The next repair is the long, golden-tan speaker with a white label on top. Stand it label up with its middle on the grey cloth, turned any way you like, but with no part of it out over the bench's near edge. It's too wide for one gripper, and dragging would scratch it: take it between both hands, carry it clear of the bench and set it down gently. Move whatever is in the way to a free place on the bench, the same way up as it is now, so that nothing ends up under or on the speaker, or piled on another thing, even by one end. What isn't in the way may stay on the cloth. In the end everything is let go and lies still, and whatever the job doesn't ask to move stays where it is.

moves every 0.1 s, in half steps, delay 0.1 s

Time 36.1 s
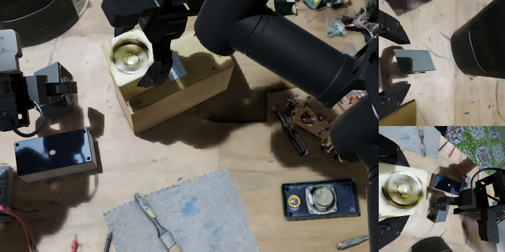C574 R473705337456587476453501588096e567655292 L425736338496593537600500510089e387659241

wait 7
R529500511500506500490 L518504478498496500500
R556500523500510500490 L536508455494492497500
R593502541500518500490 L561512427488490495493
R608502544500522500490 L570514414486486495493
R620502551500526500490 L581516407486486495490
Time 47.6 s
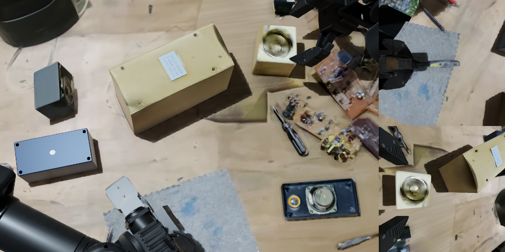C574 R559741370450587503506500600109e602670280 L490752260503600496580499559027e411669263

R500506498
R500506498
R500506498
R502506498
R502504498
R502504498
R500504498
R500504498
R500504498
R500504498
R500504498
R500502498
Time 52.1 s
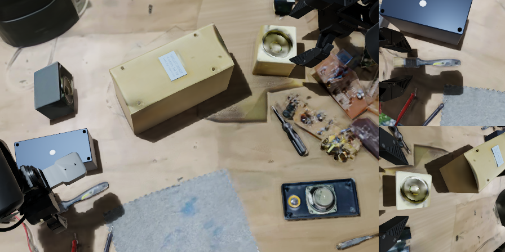C574 R559741369451587503506501600109e601670280 L428757274495600497548500412055e383646235

L503460508
L501486506
hold
hold
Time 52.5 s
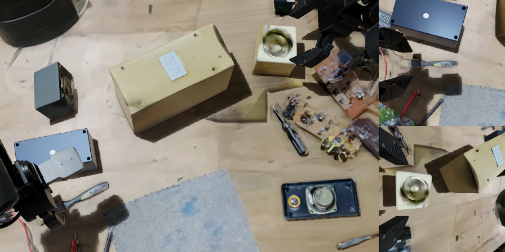C574 R559741369451587503506501600109e602670280 L428751275495600498548501412055e383643233

hold
R488492501508492501500 L505474511504504498506
R476482502516486500500 L510448521506506497506
R462472502524478500495 L516412540514510495515
R451464503530470501495 L519388550518514496512
R449462503532468501492 L528384567525518494517
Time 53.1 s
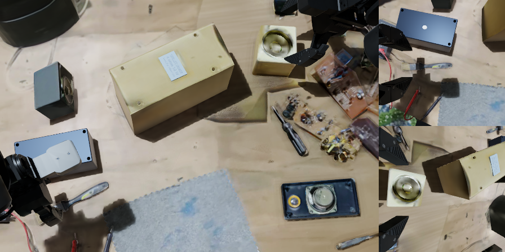C574 R553737370450586508494487599107e605671278 L431738280498600503543504410065e382639230

R449460503534468499494 L533392579529522493512
R449462503534470499493 L540416592535526489513
R447462503532470501500 L545434603539528488508
R450466501532468499494 L547466599537530487505
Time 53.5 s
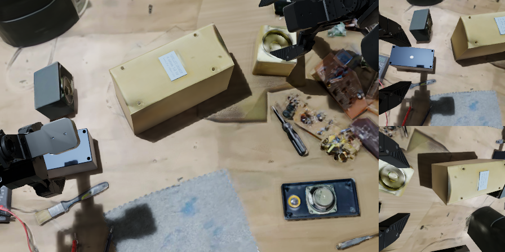C574 R542729371447583518472463589099e607670277 L438718297507596526528523407081e381634226

R449464503534468499500 L547486603537530489500
R445460505534468501494 L545502599535530489500
R445460505532468499500 L545506599537530487500e500536518
R449460505532470499494 L543508598535530487500e504538526
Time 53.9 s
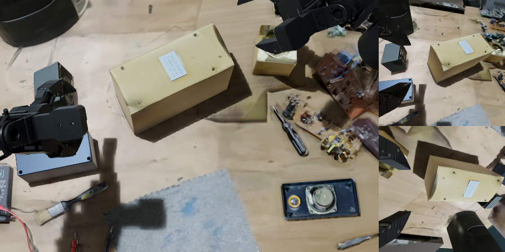C574 R532722372443578525454444568092e606669278 L448714320523584550509549413084e381637227

R447458507532470501500 L543508598535528487500
R459466506526476500495 L534506584529522491500
R465472505520482500500e481500510 L524510561519516494500
R484484502510492499500e487504505 L511504533510508497500
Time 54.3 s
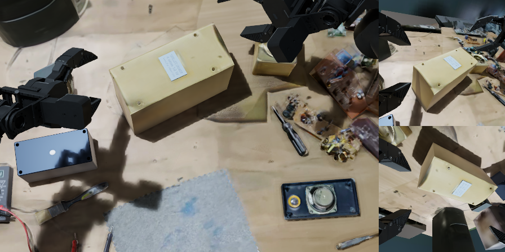C574 R522715373438573529442432545087e602668281 L457714338540568562499568427084e383642233

R492492501 L501502510
hold
hold
hold
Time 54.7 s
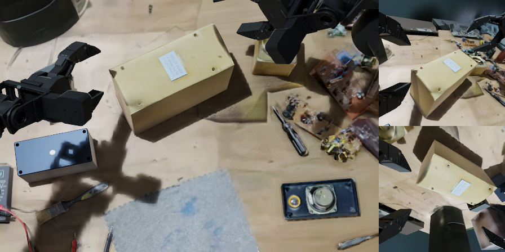C574 R521714373437572530441431542085e600669281 L457715341542566563498570428084e384643236

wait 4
R496520500 L504522502
R492542497 L506542503
R489564493 L508566499
R489574491 L510574501
R481560486 L518562504
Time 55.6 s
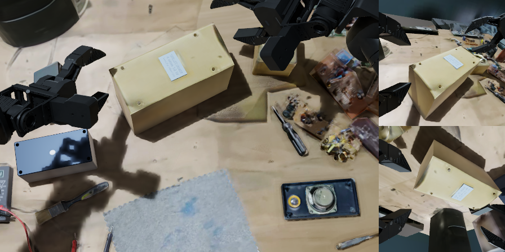C574 R519722373437571530441430542085e599671281 L459723342542565564498571429084e385645239

R475542484498498500500 L522544506
R475518488 L519520508
R483508490 L513508507
R487502493 L511500509
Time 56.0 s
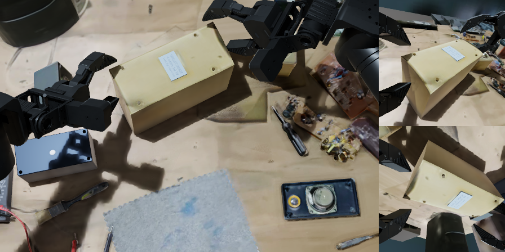C574 R515729370437572529441431542085e597674280 L463730343542565563497570429084e388647244

R487502491 L513500507
R483500490 L516498505
R475500486 L520496504e505510507
R475498484 L518496502e502510504
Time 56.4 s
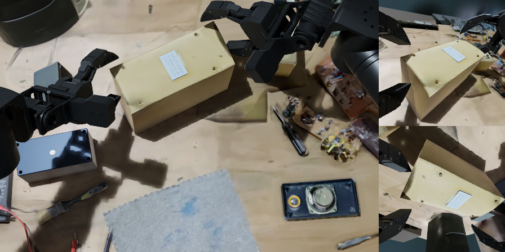C574 R515729370438572531441432543086e598675280 L463731345540566563498570428087e389647246

R475498484500494504500 L518494500
R475498484500494504500 L516494498500502498507
R475498484500494504500 L516494498
R475498484500494504500 L516494498
